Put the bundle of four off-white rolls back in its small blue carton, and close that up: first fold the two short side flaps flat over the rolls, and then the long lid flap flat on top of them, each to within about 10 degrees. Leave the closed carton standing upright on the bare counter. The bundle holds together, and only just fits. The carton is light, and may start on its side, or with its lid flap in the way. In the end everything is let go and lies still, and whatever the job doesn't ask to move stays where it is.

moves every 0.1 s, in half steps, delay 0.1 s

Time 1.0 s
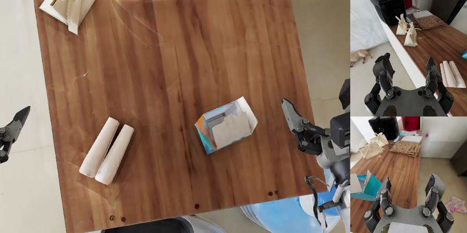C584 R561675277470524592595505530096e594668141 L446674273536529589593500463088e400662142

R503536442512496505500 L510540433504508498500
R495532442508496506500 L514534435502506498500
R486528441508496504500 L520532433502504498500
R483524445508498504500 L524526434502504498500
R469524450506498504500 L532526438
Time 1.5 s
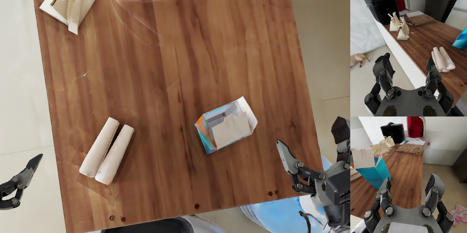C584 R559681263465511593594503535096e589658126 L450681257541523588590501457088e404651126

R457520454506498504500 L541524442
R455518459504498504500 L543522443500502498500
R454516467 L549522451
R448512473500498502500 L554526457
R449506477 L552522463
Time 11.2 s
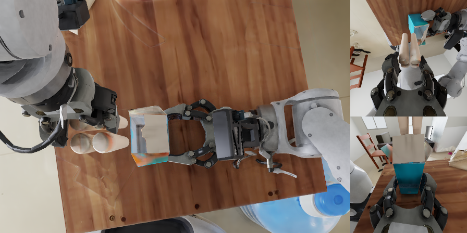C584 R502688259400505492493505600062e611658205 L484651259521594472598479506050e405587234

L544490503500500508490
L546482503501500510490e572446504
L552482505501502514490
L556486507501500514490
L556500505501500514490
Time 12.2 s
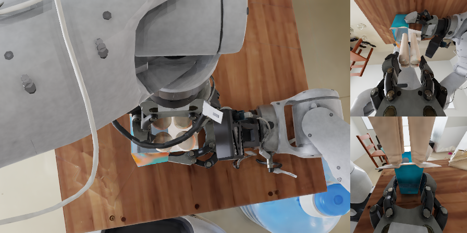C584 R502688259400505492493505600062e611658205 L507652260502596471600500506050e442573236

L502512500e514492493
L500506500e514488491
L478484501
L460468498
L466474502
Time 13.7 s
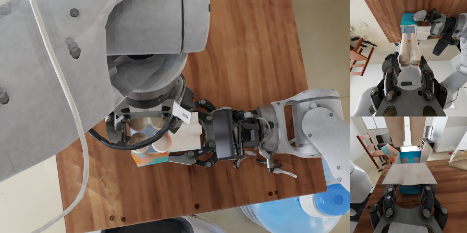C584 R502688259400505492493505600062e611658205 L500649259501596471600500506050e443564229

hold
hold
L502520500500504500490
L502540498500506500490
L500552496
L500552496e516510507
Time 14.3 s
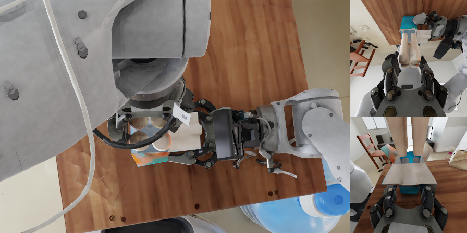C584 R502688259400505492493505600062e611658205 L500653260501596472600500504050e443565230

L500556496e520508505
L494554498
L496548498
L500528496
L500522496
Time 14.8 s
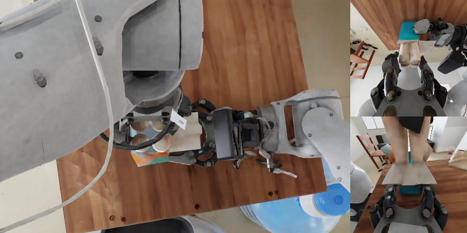C584 R502688259400505492493505600062e611658205 L500666260501596471600500503050e446569233

L500524500e518500497
L500526498e522498497
L494520502
L496514500
L500514498
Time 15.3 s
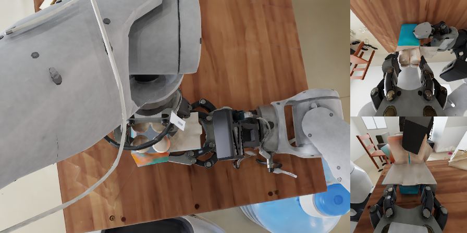C584 R502688259400505492493505600062e611658205 L500671260501596471600500503050e449570233

L500516498
L500516500
L498514500e510500497
L500508500e510496495
hold
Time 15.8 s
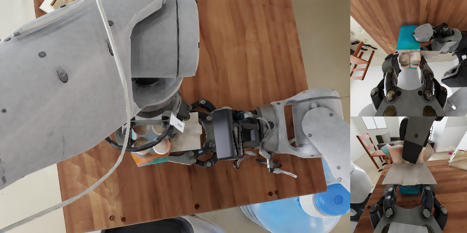C584 R502688259400505492493505600062e611658205 L500675259501596470600500503050e450571234

hold
hold
R500500500500498500540 L498498502502500500522
R500500500500498500540 L498498502502500500522
R500500502500500500540 L500500500500500500519
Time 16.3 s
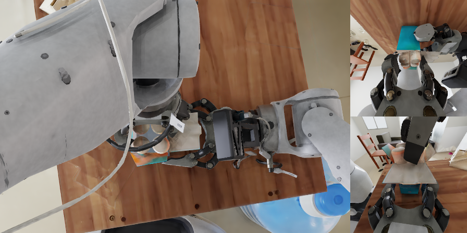C584 R502688258400505492492505600082e611658205 L500675259501596471600500503060e450571234

R500500502500500500521
R500500502500500500508
hold
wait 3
R518498499 L498470498504504496500
R534496500 L496440500510508491500
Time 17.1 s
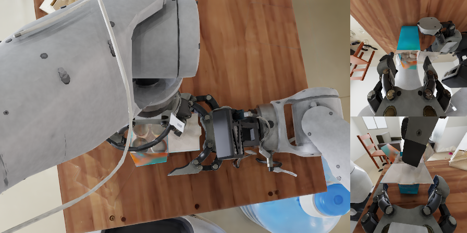C584 R502688259400505491492505600112e612658205 L500674259501596471600500503071e449570233

R530498502 L498448504510506491500
R528496502502502496500e522466505 L494466502513510487500
R534494500502500494500e526456504 L488472501519516481500
R540490502501500490500 L486468501523518479500
R534486502501502490500 L486474499523518479500
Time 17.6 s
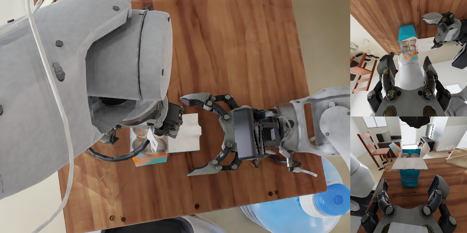C584 R510686259401508492492504600112e616651205 L498664260511598483599487491071e439562227

R530484500501500490500 L484480497523518479500
R528482498503500488500 L482482497523518479500
R524480501503502486500e524454497 L482486497523520479500e421500479
R522478501503502486500e522452499 L482490499523518479500e421508481
R518478501505500484500 L486494495521518477500
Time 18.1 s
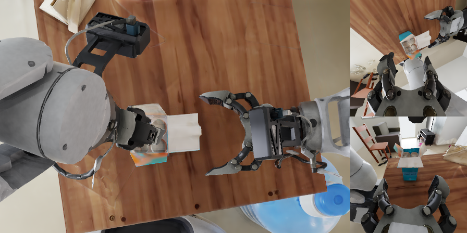C584 R517682259402518493494504600112e621643203 L494660260529596501591472469071e421558220

R514476501505502484500 L482496495521518479500
R510476501503502482500 L480500497521518479500
R508476500503500482500 L482502499523518479500
R504474500505500482500 L482504497523516479500
R502474500505502480500 L482506497521516477500
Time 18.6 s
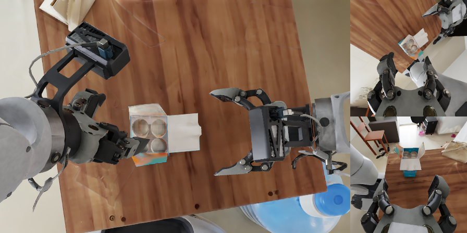C584 R520677259406534494495503600112e625635201 L490660260549586513576464447071e404563215

R496474500505502480500 L482508497521518477500e435542484
R494474500505500480500 L482512497521518479500
R490474499505500480500 L484514495519516479500
R486474501505502480500 L484518497519516479500
R480474497505500480500 L484520497521516477500
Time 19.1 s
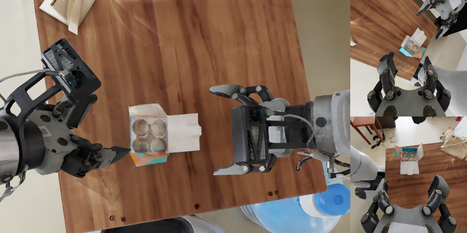C584 R519672260415552498498501600112e625630203 L487662259569570519557464426071e390572211

R478476497505500480500 L484522497521516479500
R474476498505500480500 L486526497519516479500
R472478498505498480500 L486526499519516479500e466562500
R466480496505498480500 L486532499519516479500e472564504
R464482496505500480500e473482552 L488532501521516477500
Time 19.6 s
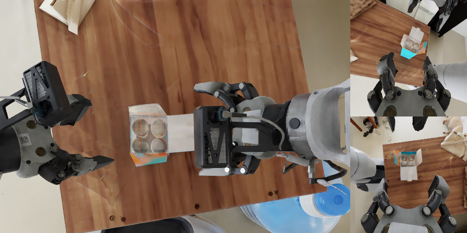C584 R514667260427568501499499600112e622628211 L484668258584551517536471411071e381586211

R460484494505498480500e467480556 L490538501521518479500
R458486496505498478500 L492540500521518479500
R454490495505498480500 L496546500519516479500
R456492497505498484500 L498548498517514481500
R470496498501498490500 L500536498511510489500
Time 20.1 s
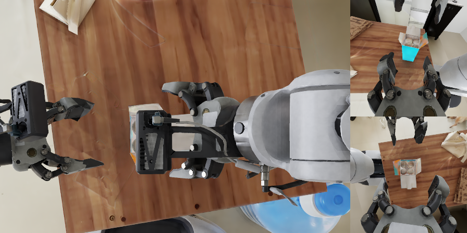C584 R504665260441581504500495600112e613624225 L482677258595529510515485402071e381599217

R476498497502500494500 L502530502508508494500
R482500499502502494500 L504522504508506492500
R484500497502498494500 L504524502506504494500e507532512
R486500499500500494500 L504520500506504496500
R488502501 L502514502506504496500
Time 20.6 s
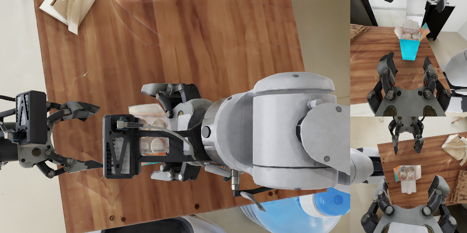C584 R499664259447584505499494600112e607622231 L483683258598521506508491401071e384607222

R490502501500500498500 L502512502506504496500
R492502500502500496500 L502512502504502496500
R492500500 L502512502504502498500
R492500498500500496500 L502510502504504498500
R496502500 L502504502
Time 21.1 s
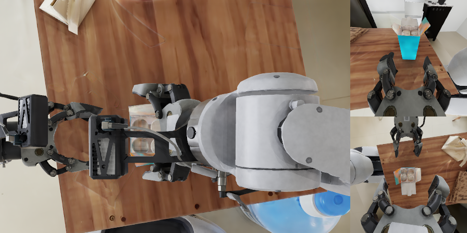C584 R497664259449586505499494600112e604621234 L483687258598518503504494400071e385611225

Re500488502
Re502490498
hold
hold
hold
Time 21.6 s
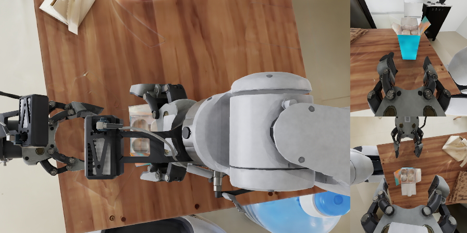C584 R496664259450586505499494600112e603620235 L483687258598517503504495400071e386612226

R502518500498502500500 L528510502502500500508
R502532500494502500500 L548518501502500500508
R502536496492502500500 L550518497498502500505
R500522498 L528512498
R500518498 L522510501
R500518500498500500500 L524510503
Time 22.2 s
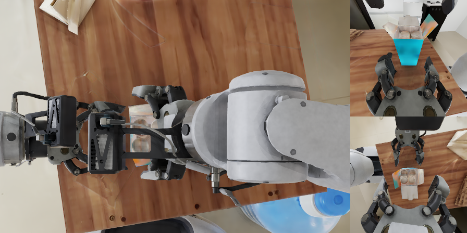C584 R496670259450586503500497600112e603622234 L492690258598517502503495400079e391615230

R502518498 L526510500
R502516498496500500500 L520508501e506516504
R500512498 L516506501e504514502
R500510500 L512504501
R500510498 L510506501
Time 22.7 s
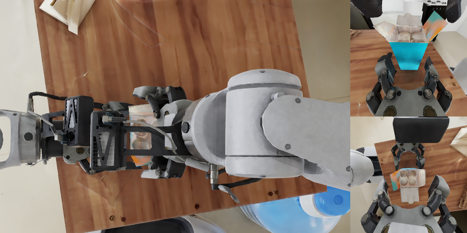C584 R496674259450586501501499600112e603624234 L498692258598517502503495400079e394618232

R500510498498500500500 L510506501
R500508498 L512504501502502500500
R500508498 L510504501
R500506498 L506502502
hold
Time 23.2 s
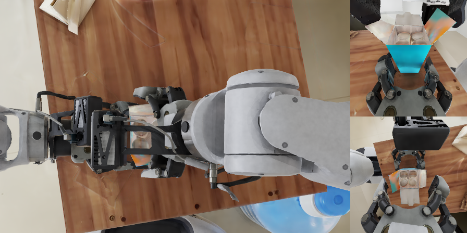C584 R496675259450586501501500600112e603625234 L500693258599517501502495400079e395619233

hold
hold
R500498498500500500460 L500500502500498500475
R500496500500500500460 L500500502500498500475
R500494500500500500460 L500500500500500500484
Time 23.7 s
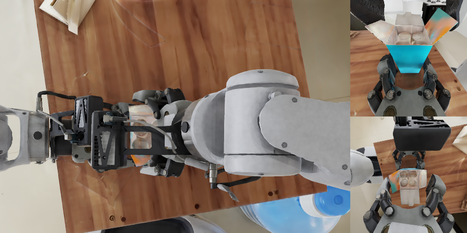C584 R496676259450586501501500600099e603625234 L500693258599517502502496400070e396619233

R498496492498500500460 L498500502500500500491
R497496488496498500460 L498500504500498500492
R497498482496496498468 L498500506500498500492
R498496492502498498485
R498496494504498500494
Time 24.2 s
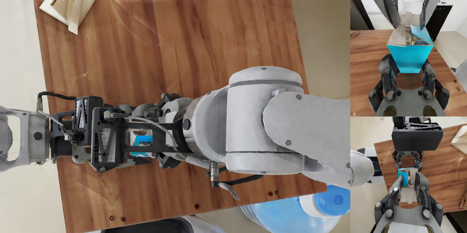C584 R497674260450586501502500600028e603624234 L500693258599517502502495400063e396619233

R498498498506500500500
R500500500508500500500
R500502498506498502500
R500502498504500502500
R500506496504500500500
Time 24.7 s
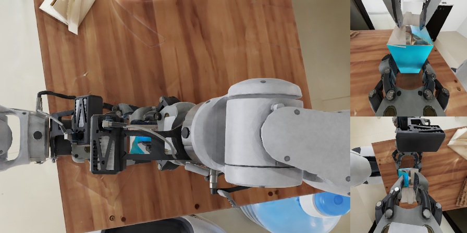C584 R496674260450586505501495600025e604624234 L500693259599517502503495400063e396619233

R500510496
R500512496504500500500
R502512496508500500500
R502512494510500497500
R502512494512500497500
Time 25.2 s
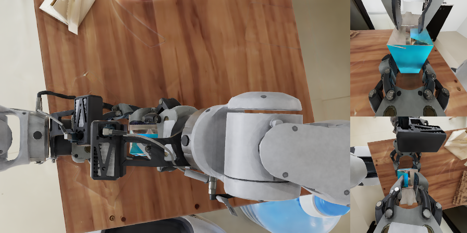C584 R496674260449585512502488599025e604625233 L500693259599517502503495400063e396619233

R504512492506498498500
R504512492
R506502494
R508496494494500498500
R508492496494500498500
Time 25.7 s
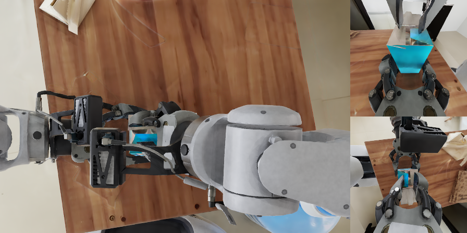C584 R496674259449585514501484599024e605624233 L500693259599517502503495400063e395619233

R504488502
R502484502498500500500
R502484502
R502484504498500500500
R502486502
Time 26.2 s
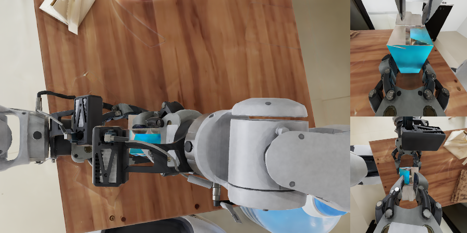C584 R497672259450586511501488599024e605623232 L500693259599517502503495400063e395619233

R500492502
R500496502
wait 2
R520492501495498514500
R540488502492494529500
R558492507490498533500
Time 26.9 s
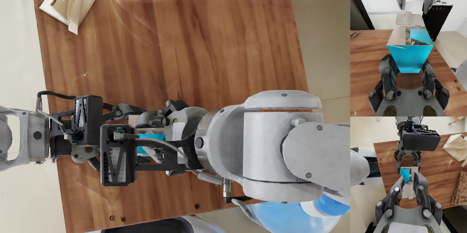C584 R499669259443582507499490600024e609623229 L500693258599517502503495400063e396619233

R558492505488498533500
R566496504488498531500
R575502508490498529500
R557506509493500518500
R549526509495502510500
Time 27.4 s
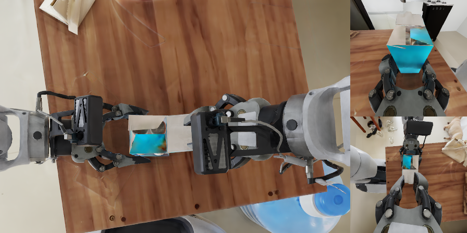C584 R514667259422563497495498600024e623626210 L500693258599517502503495400063e396619233

R548540503497500510500
R550546503496502508500
R526558500
R504570500
R494574494
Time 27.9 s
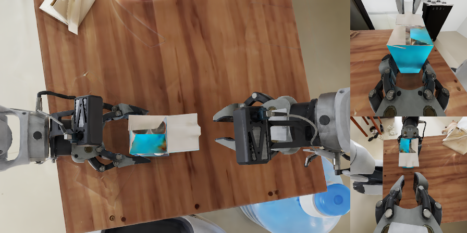C584 R523678261418557497495499600024e625629203 L500693258599517502503495400063e396619233

R466552494
R439530492
R441512489
R461478490
R476450493
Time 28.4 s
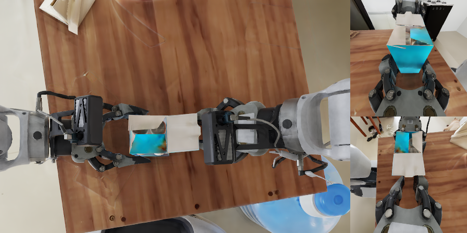C584 R514686260418557496496500600024e622633208 L500693258599517502503495400063e396619233

R476434499
R472434500
R460440498
R450448495
R438468494
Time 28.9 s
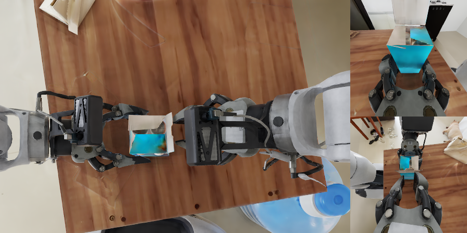C584 R508674260418558496496501600024e621631212 L500693258599517502503495400063e396619233

R432484494
R455492491e476520527
R463504490e479522521
R460512494
R461510492
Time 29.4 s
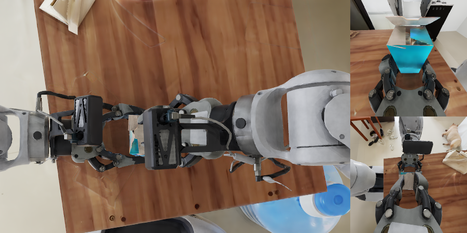C584 R495670259418557497496500600024e615634220 L500693258599517502503495400063e396619233

R480512495
R494516496
R500512498
R500510498
R506486498
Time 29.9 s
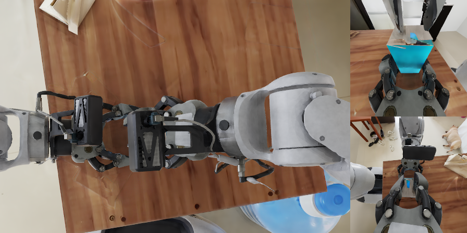C584 R491671259418556496495499600024e613635222 L500693258599517502503495400063e396619233

R510464497
R506470500
R500488500
hold
hold
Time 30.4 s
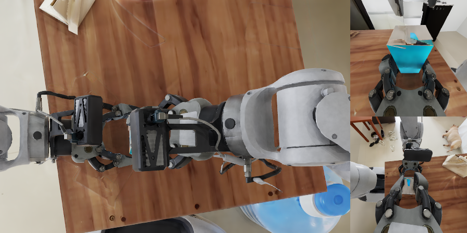C584 R493667259418557496495500600024e613633222 L500693259599517502503495400063e396619233

R518494499500500500540 L500500498500500500533
R536490502500500500540 L500500500500500500533
R551486507500500500540 L500500500500500500523
R556482507500500500534 L498500500500500500505
R556478507500502500522 L470498500
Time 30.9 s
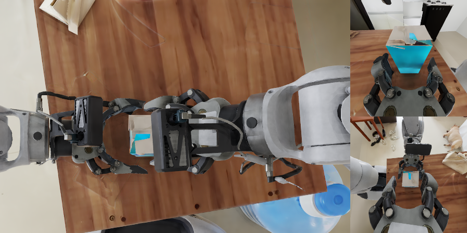C584 R500665258418557495494501600074e617631218 L500693258599517502502495400095e395619233

R552474507500502500509 L440496500
R534482504 L450498503
R524478507 L456484505
R522472503 L452470501
R522470505 L452470503
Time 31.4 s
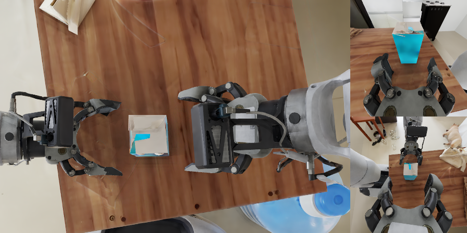C584 R510660259418557495494501600089e622627211 L489691258599517501502495400095e390616229

R512484503 L474482502e477494475
R510470503 L484458501e470482466
R510450501 L482426499
R506462506 L488442505
R502488506 L496480504
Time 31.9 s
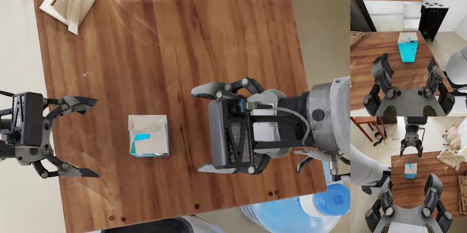C584 R513651259418557495494501600089e623625210 L482680258599517501502495400095e382610221

hold
hold
hold
hold
hold
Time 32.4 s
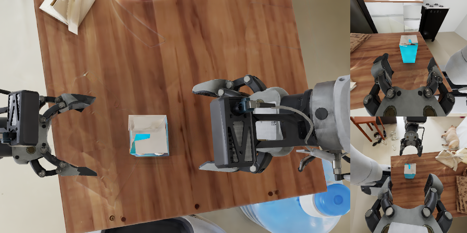C584 R513650259418557495495501600089e623624210 L482679258599517502502495400095e381609220

hold
hold
hold
hold
hold
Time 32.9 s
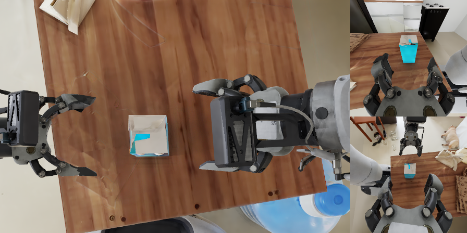C584 R513651260418557495495501600089e623624210 L482679258599517502502495400095e381609220

hold
hold
hold
hold
hold
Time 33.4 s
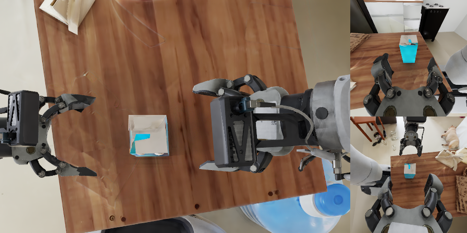C584 R513651260418557495495501600089e623624210 L482679258599517502502495400095e381609220

done
